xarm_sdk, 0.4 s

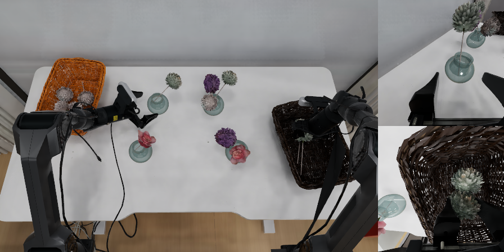R 376 -380 71, 3 12 -99, 0 -99 -12, 51. L 485 156 54, 52 -72 -46, -81 -59 0, 99. Camera 3 5 907, 43 0 -90, 2 -100 1
right.set_servo_cartesian([376.2, -379.9, 71.4, -173.4, -1.8, -0.4])
right.set_gripper_position(434)
left.set_servo_cartesian([485.2, 155.9, 54.4, 179.5, -62.4, -53.7])
left.set_gripper_position(843)

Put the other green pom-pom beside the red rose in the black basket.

right.set_servo_cartesian([375.8, -379.1, 69.2, -173.3, -1.7, -0.4])
right.set_gripper_position(278)
left.set_servo_cartesian([485.1, 155.6, 53.7, 179.6, -62.5, -54.0])
left.set_gripper_position(850)
